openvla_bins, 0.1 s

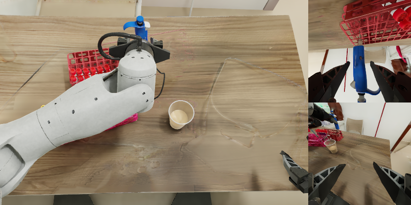R 345 107 722, -36 -50 79, 91 -37 19, 82. L -35 -172 823, 1 -53 85, -100 -7 -4, 61. Camera 846, 5 -38 -92

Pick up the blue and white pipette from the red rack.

128 128 128 128 128 128 255 128 127 129 128 128 128 186
